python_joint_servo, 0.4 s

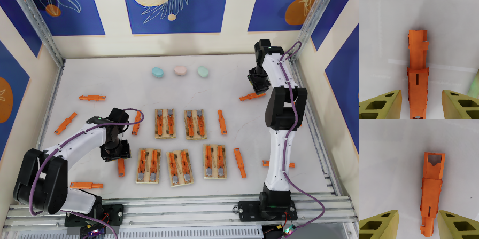R joints -3 138 126 -68 4 71, 511 -343 56, 17 -7 -98, -95 -29 -14, 36. L joints -20 81 46 -53 0 -27, 206 229 40, 2 -1 -100, 14 -99 1, 35. Camera -178 -4 954, 51 0 -86, -3 -100 -2
right.servo_j([-0.046, 2.411, 2.202, -1.184, 0.068, 1.233])
right.gripper.move(0.036)
left.servo_j([-0.357, 1.412, 0.798, -0.925, 0.002, -0.478])
left.gripper.move(0.035)

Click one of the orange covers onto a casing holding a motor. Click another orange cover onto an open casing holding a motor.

right.servo_j([-0.053, 2.416, 2.148, -1.171, 0.061, 1.248])
left.servo_j([-0.354, 1.414, 0.777, -0.930, 0.003, -0.466])
left.gripper.move(0.036)
